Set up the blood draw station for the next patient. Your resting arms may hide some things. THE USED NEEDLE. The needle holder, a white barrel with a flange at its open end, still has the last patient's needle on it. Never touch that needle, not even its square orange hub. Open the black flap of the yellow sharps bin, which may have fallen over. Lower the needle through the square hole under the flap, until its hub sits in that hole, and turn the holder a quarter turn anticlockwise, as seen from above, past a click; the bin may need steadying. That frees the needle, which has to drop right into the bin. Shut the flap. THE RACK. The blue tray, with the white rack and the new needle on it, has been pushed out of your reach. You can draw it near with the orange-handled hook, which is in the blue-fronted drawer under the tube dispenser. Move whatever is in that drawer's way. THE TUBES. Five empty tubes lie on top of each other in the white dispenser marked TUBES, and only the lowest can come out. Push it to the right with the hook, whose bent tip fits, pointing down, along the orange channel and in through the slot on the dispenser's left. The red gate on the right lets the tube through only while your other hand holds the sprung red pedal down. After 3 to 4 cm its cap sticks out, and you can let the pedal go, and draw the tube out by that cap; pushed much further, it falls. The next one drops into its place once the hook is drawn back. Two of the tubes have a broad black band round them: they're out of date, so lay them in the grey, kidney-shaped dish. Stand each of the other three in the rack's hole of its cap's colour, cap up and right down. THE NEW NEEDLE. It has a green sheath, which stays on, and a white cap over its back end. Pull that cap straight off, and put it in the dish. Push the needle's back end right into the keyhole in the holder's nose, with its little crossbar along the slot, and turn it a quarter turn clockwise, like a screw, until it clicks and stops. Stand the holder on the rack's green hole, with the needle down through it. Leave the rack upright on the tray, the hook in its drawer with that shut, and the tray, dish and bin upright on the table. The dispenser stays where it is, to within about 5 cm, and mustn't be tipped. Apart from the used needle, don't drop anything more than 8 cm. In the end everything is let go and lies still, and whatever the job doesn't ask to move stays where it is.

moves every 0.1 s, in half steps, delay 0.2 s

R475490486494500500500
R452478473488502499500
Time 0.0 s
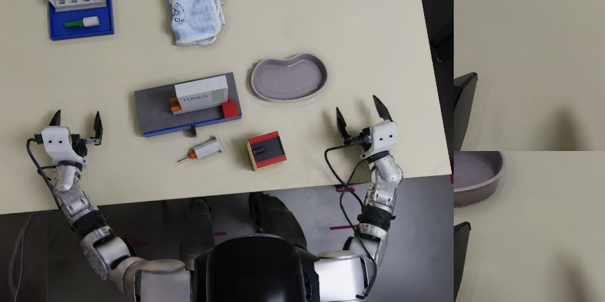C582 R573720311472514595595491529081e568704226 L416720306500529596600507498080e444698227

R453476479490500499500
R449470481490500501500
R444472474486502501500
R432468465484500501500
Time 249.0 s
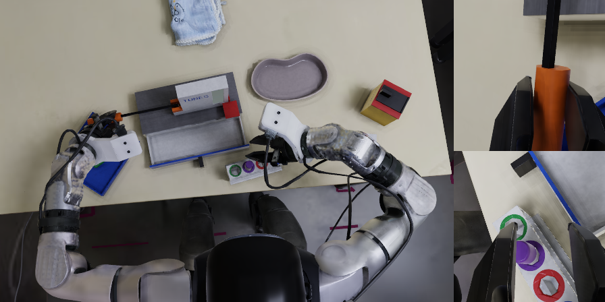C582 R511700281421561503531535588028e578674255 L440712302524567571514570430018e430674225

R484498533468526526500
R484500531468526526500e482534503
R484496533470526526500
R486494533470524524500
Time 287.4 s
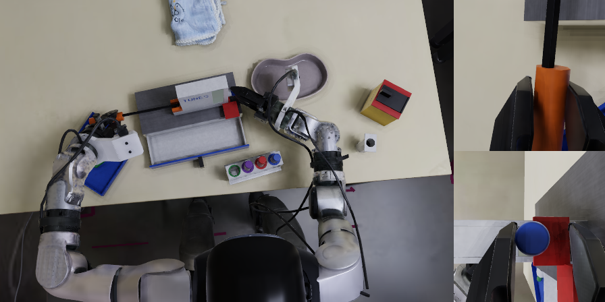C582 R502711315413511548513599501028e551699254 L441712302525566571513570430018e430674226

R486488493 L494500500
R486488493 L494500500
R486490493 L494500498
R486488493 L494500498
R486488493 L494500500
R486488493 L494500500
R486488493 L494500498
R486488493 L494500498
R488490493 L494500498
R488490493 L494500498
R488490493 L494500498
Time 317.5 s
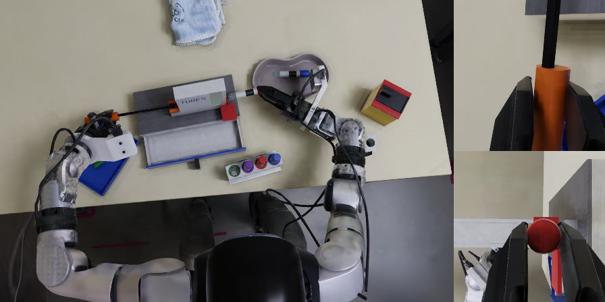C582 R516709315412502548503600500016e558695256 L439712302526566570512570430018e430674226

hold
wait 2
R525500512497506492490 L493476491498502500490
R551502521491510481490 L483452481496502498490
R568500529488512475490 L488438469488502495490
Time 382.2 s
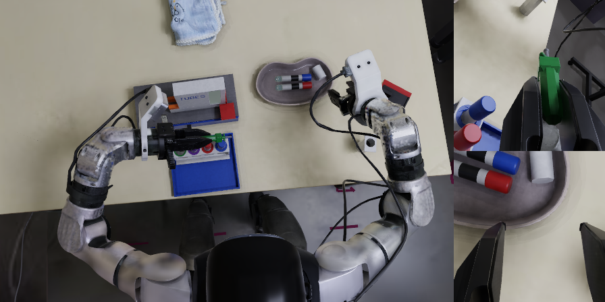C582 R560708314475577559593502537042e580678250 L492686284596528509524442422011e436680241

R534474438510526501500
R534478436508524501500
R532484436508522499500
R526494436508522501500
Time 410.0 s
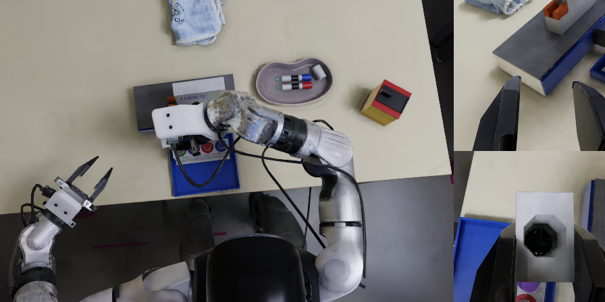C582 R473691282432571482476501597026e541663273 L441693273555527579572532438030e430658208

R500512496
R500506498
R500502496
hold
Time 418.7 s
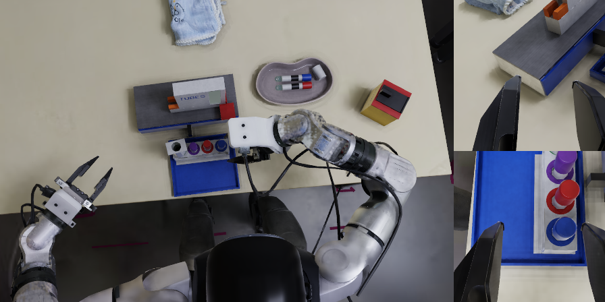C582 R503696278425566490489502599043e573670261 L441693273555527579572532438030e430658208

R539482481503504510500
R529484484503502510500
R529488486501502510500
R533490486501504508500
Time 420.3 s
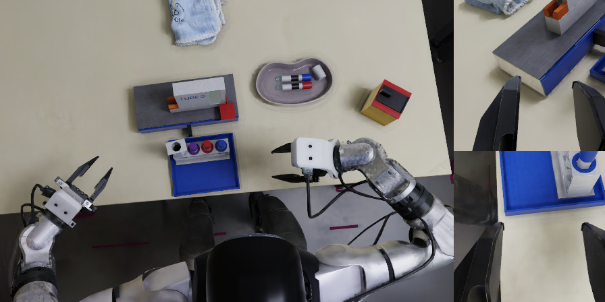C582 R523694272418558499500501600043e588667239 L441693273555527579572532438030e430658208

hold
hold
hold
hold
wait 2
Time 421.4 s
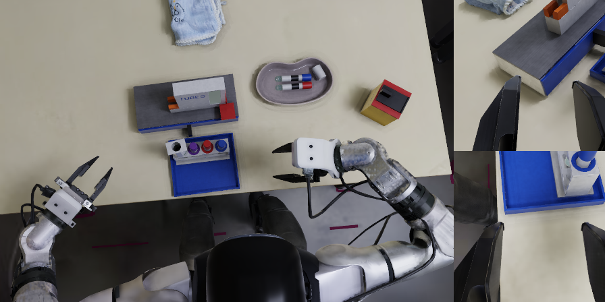C582 R523694272419558499500501600043e588667238 L441693273555527579572532438030e430658208

done
